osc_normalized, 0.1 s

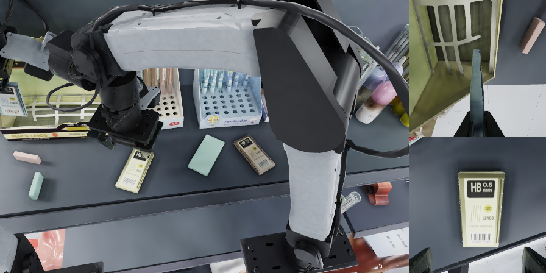R 222 63 79, 0 2 -100, -41 -91 -2, 67. L 342 279 152, 5 20 -98, -100 4 -4, 9. Camera -91 15 554, 55 -17 -82, -18 -98 9

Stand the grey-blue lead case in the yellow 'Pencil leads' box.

[-0.010, -0.003, -0.072, -0.003, 0.003, 0.001, -0.38, 0.000, 0.008, -0.007, 0.005, 0.006, -0.006, 1.00]
